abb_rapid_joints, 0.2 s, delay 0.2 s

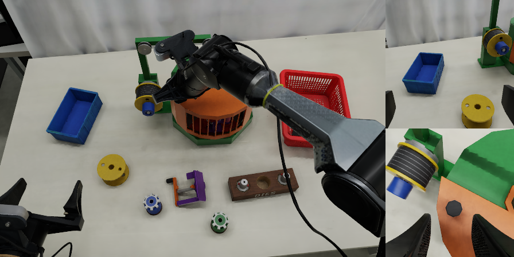R joints 41 117 -105 -7 53 16, 403 36 201, 43 25 -87, 48 -87 -2, 36. L joints 2 1 -2 -10 22 11, 176 286 200, 96 -4 -27, -5 -100 -3, 99. Camera -6 8 716, 51 1 -86, -1 -100 -2
T_ROB_R: MoveAbsJ [41.0,116.9,-104.6,-7.0,52.8,16.0], vmax, fine, tool0;
T_ROB_R: g_MoveTo 36.3;
T_ROB_L: MoveAbsJ [2.0,0.7,-2.2,-9.9,22.2,11.4], vmax, fine, tool0;
T_ROB_L: g_MoveTo 99.4;

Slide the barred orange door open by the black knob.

T_ROB_R: MoveAbsJ [41.1,116.9,-104.7,-7.8,53.1,16.3], vmax, fine, tool0;
T_ROB_R: g_MoveTo 35.8;
